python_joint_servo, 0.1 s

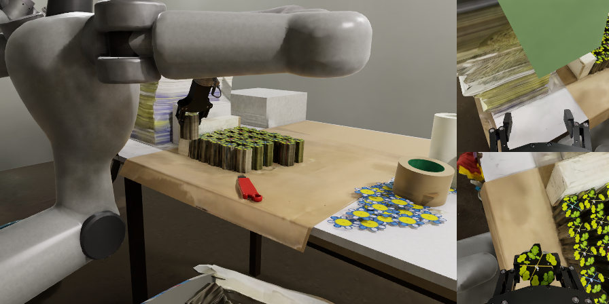R joints 91 51 -85 -128 95 59 0, 303 11 140, 13 56 -82, 98 -22 1, 42. L joints 71 47 -106 -121 -58 58 -64, 255 427 282, 74 -33 -58, -38 -93 4, 71. Camera -313 -764 319, 67 69 -26, 72 -70 1
right.servo_j([1.586, 0.896, -1.475, -2.230, 1.649, 1.027, -0.007])
right.gripper.move(0.042)
left.servo_j([1.241, 0.814, -1.854, -2.120, -1.014, 1.005, -1.118])
left.gripper.move(0.071)

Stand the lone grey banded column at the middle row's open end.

right.servo_j([1.587, 0.900, -1.476, -2.226, 1.647, 1.026, -0.003])
right.gripper.move(0.000)
